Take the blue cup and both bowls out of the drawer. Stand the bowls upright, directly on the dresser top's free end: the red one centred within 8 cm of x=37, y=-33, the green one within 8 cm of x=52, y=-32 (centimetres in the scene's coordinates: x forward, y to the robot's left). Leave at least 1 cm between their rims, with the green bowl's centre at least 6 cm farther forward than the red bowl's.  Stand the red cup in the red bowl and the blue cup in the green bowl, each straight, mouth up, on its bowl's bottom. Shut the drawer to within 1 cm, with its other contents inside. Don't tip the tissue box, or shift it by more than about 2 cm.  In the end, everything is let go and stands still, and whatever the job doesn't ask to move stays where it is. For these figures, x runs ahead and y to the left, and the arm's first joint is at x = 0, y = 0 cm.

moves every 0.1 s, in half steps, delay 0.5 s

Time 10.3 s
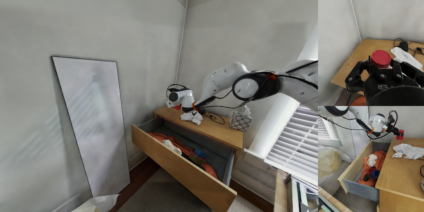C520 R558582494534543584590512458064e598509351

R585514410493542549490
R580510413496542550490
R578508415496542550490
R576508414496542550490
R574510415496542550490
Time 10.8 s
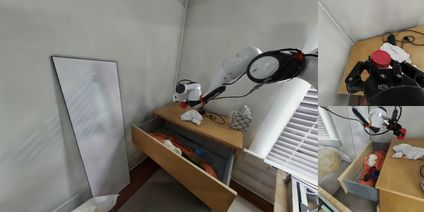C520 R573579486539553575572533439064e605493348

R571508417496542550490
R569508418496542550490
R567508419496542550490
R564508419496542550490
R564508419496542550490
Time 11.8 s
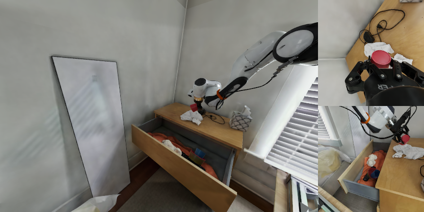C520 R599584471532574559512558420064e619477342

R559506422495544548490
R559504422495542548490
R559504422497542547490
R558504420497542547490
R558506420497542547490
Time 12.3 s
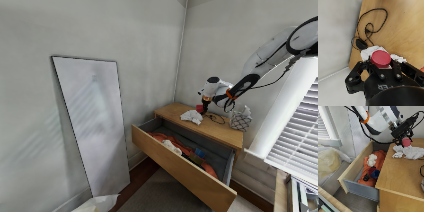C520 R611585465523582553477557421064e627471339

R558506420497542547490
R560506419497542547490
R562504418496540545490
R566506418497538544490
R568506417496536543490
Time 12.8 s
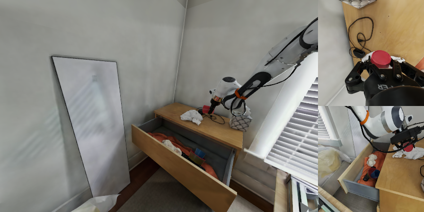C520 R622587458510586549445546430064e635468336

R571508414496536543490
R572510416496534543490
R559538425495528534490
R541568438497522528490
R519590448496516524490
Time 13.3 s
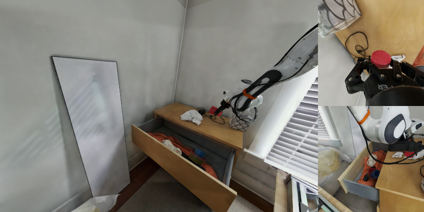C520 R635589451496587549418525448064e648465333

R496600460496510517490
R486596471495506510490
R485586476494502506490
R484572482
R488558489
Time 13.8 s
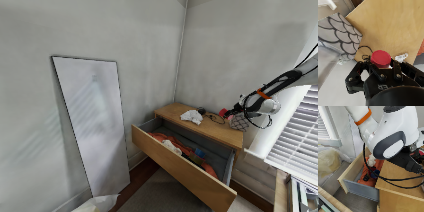C520 R650592442487585552406506466064e665466327

R492548491
R493536493
R493530493
R494528490
R494530490
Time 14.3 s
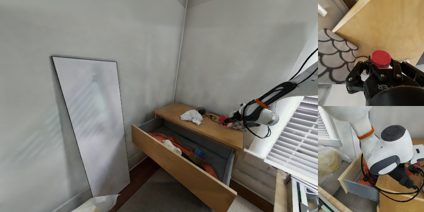C520 R650606439483584552405500468064e671474334

R492530488
R492530488
R492530488
R492526488
R492520488
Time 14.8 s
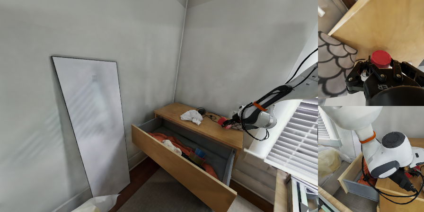C520 R650611439482584552405500468064e672477337

R492516488
R494512487
R494512487
R494512487
R493512485
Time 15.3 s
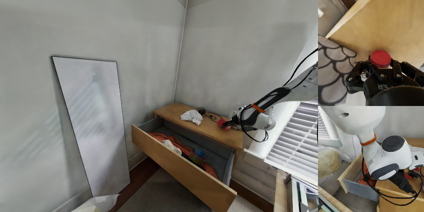C520 R650614439482584552405500468064e672479339

R493512485
R493512485
R493512485
R493512485
R493512485
R493510485
R495510484
R495510484
R495510484
R495510484494500499524
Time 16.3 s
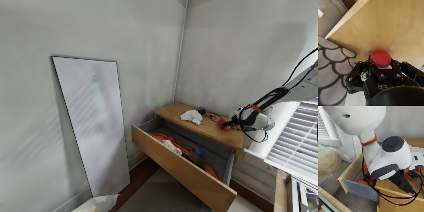C520 R650614439483584552405500469064e672480340

R495510484494500499524
R495510484496500500524
R498506485497500499517
R500504486497500499508
R501502487
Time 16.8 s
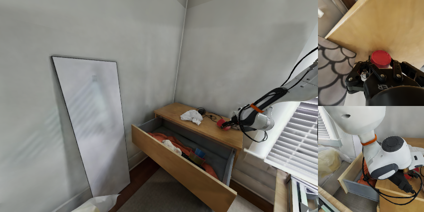C520 R650614440483584552405500469064e671480340

R500502488
R499502487
R500502488
R500502488
R500502488
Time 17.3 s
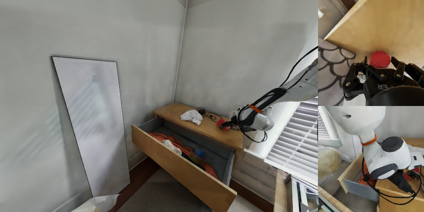C520 R649615439483584551405500469088e671479339

R500502488
R500456481
R503410475
R494372461493498500500
R488352444487496499500
R468392428479490497500
R449442416472486494500
R433486413470484493500
R448500433476490496500
R449508442476490496500
R451512446476488496500
R443514444473486496500
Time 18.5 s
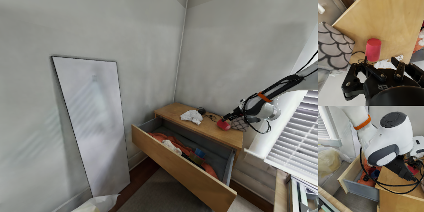C520 R645596436480585549406498465088e671468327

R458508456481490496500
R452508457478490495500
R445512454477488493500
R433514450472486494500
R449506468480490494500
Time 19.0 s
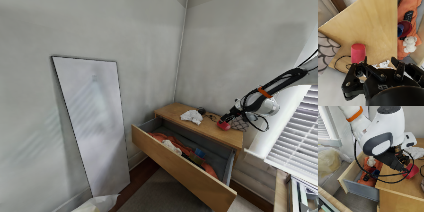C520 R632598426476591533411492456088e667464324

R448504471481490496500
R446506471478490495500
R434510464473488496500
R447506477479492497500
R443510477480490498500
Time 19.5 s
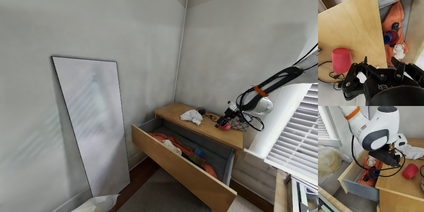C520 R619602417474595518415486448088e664464325

R443516474477490498500
R435522468473488498500
R449518480480492498500
R450528482480494498460
R452538481482494497460
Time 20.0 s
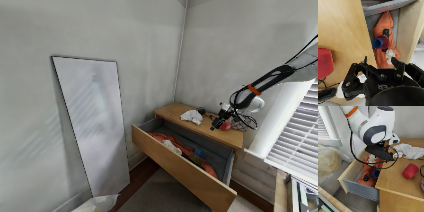C520 R608604409474597504420481442088e660465328

R448548474479492497460
R462538484485494498460
R466550488488496496469
R475562490491496494479
R476572489491498494489
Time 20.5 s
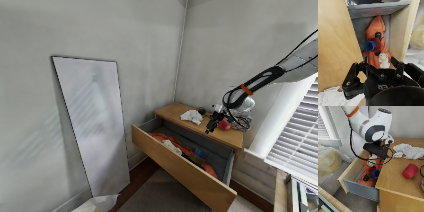C520 R596608402474596491425474439080e658468334

R478560495494498494500
R482554502
R487548509
R492546510
R493540512
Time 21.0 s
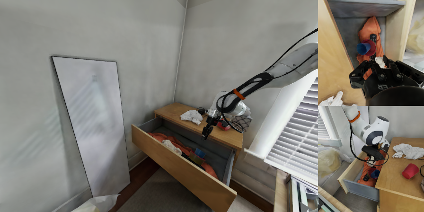C520 R587618396475595481429469437035e656474341

R496534512
R497528514
R497524514
R497522514
R497522514
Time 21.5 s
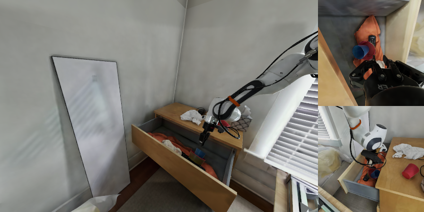C520 R584627393476594478430467437035e653480348

R497522514
R500516514
R500510514
R501506516
R504504517
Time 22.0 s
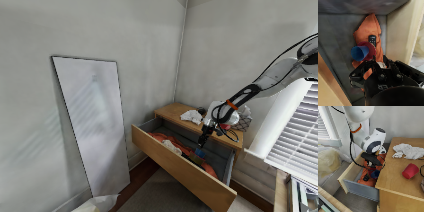C520 R582632392476594478430467437035e652484350

R504502517
R504502517
R502502515
R502502515
R502502515
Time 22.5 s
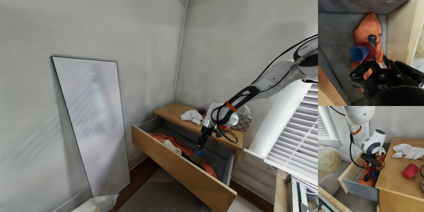C520 R582634392475594478430467437035e651485351

R502502515
R502502515
R503504512
R503504508
R500502504
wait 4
R492528491
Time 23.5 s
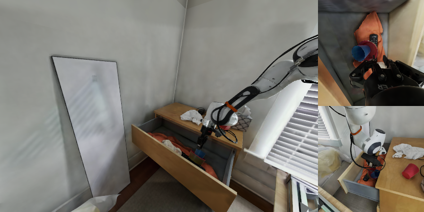C520 R582635394477595479429469437035e651486352

R482556483
R481556481
R478564481
R478568483
R481570488
R481572488
R487552494
R490530499
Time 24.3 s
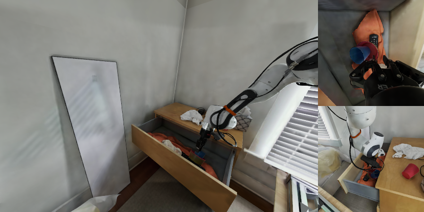C520 R580640391477595480428469437035e649489354

R496512505499502503465
R500500507501502502465
R503498505500502500468
R504498502500500500477
R503498501498500501486
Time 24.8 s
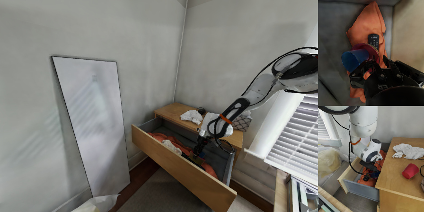C520 R577652388477595479429469437035e644497359

R504498500498500501494
R504498500498500501495
R503498498498500501495
R503498498
R503498498
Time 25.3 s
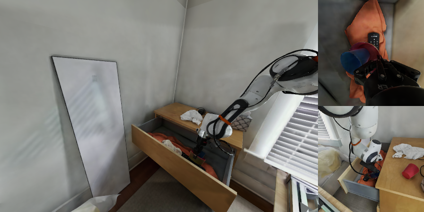C520 R576653389476595479428469438005e644499360

R503498498
R503498498
R503470498
R503442498500500500495
R506402498506500491495
R510370494514500481495
R516342485522500467495
R519326478528498458495
R522362474521498463495
R528360477525500461495
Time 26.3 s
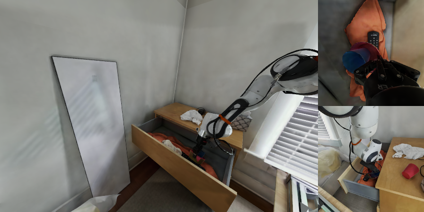C520 R576651390475595481428468438005e644497358

R536360482528502458495
R540348489533502455495
R538334492535502454495
R552344519533502458495
R570360543530502465495
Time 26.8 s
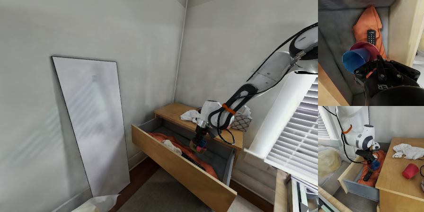C520 R573629391488599492426486435005e635477345

R585406562520502475495
R589448569511502484495
R583478571504502491495
R574494571500498493495
R565498577
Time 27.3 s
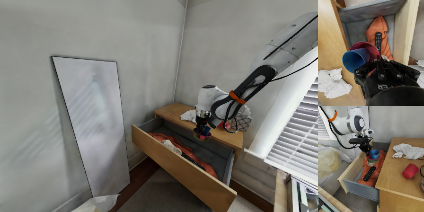C520 R576605394511599511426515434005e626461325

R560502580
R557510582
R555516583
R550520579
R537544562
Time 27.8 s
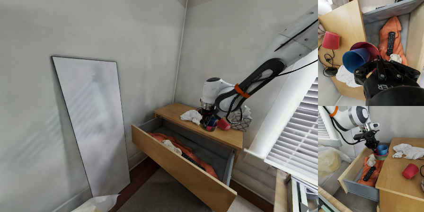C520 R590596407519596518426526438005e628458321

R521560544
R507562526
R497554518
R494540513
R491526513
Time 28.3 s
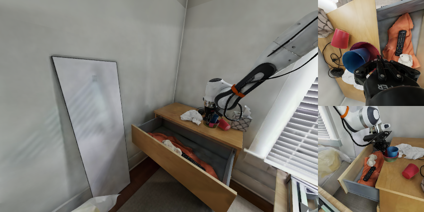C520 R602598420520596518426527438004e631462328

R492516510
R492510510
R491508508
R493504507503500501514
R493502507503500501512
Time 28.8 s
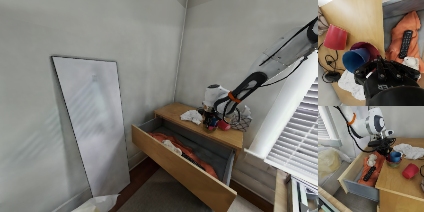C520 R605609424520597516427526436004e631467336

R494502506503500501511
R494502506
R494502506
R493502504
R493502504
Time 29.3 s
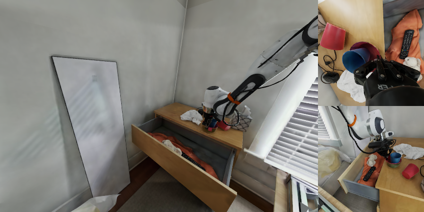C520 R604610424521596517427526436009e631469337

R493502504
R495502503
R495502503
R495502503
R496490500497500507500
R493478497492500510500
R493468493488500515500
R492458488485498517500
R499462487487498513500
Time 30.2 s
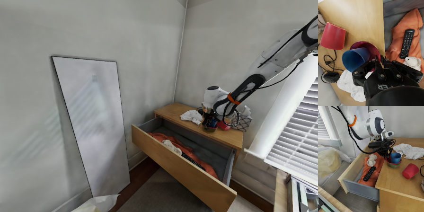C520 R604610425520596517427527437016e631469337

R502470485490498506500
R503480482492498503500
R500486481492498503500
R500488481494498502500
R502488480493498500500
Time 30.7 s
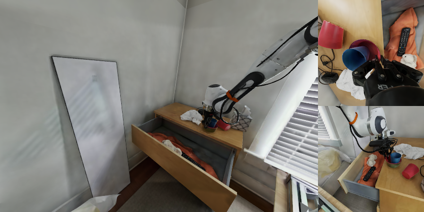C520 R603608425514598514425520437016e632468337

R503488482493498500500
R503488482493498500500
R503488482493498500500
R503488482493498500500
R503486482494498502500
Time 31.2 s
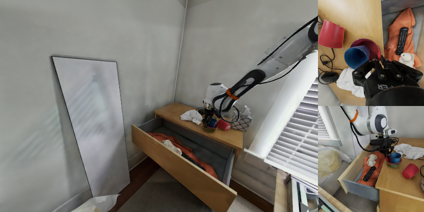C520 R602607426512598513425518436016e634467336

R503486486
R504488488
R504492488
R504496488
R503496486
R504496488
R504496488
R504496488
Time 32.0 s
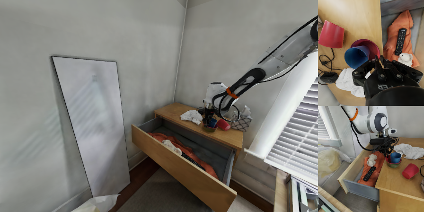C520 R602605425512599511425516436016e634467335

R504496488
R503496486
R502496489
R502496492
R502496492
R503498493
R503498493
R501498494
R501498494
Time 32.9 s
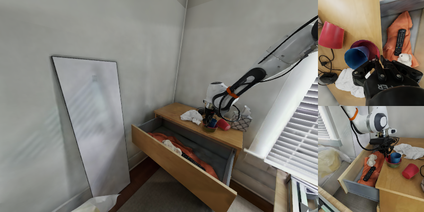C520 R603605424511599511425516435016e634467335

R501498494
R501494494
R501488494
R501488494
R502490496
R502494496
R502498496
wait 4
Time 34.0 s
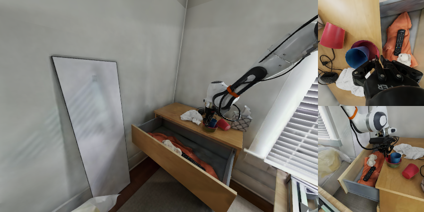C520 R603604424511599511425516435016e634466334

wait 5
R498500501500500500484
R498500501500500500484
R498500501500500500486
hold
hold
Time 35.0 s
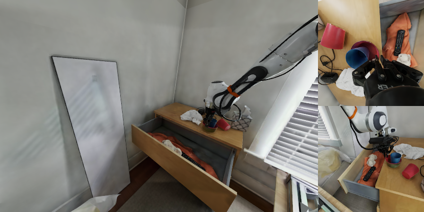C520 R603604423512599510425516435016e634465334

hold
hold
hold
hold
hold
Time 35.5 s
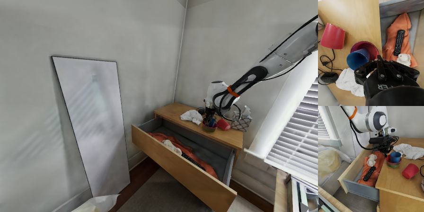C520 R603604423511599510425515435001e634465333

hold
R500462500
R501424497
R511390491
R521372484
R546402464
R564442445
R582476431
R564496445
R562500449
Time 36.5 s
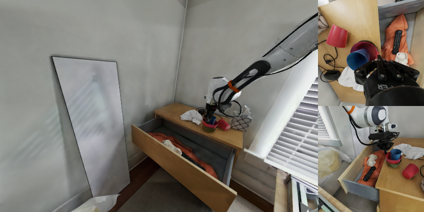C520 R602595423511599510425514435001e634462329

R563500453
R571498448506498501498
R557496463507498500498
R561496461508500502498
R561500459508500502498
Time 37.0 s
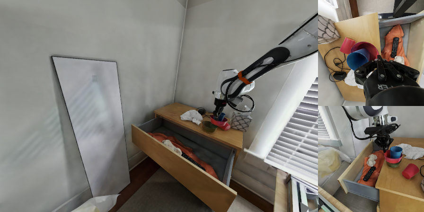C520 R613585415512599508425514435001e635455315

R570504450508500502498
R556502465508498502498
R542526476508498502498
R528550485508498502498
R517550494507498500498
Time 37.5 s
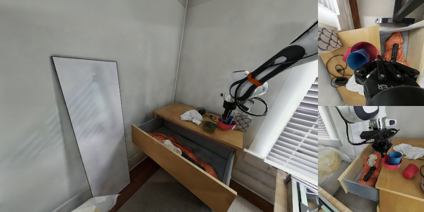C520 R624586406512599507425514435001e636452308

R512570504507498500498
R506582513507500500498
R502574518506502501498
R497564518
R497548521506502501498
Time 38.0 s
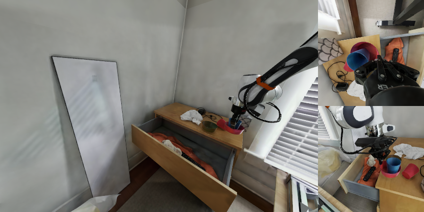C520 R633590398512599507425514435001e636451304

R497534525507500500498
R497526528507500500498
R495522529508502502498
R494518528507502503498
R493516526506502501516
